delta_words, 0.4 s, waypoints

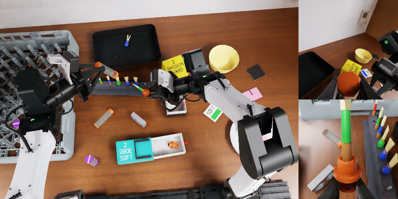R -3 778 323, -87 49 0, -1 -1 100, 19. L -152 619 335, 74 14 66, 67 -30 -68, 21. Camera 915, -1 93 36, 100 1 0

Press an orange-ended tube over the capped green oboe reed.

R right 0 close 4 L right 23 up 1 near 3 tipnear 1 cw 4 tipright 2 close 21
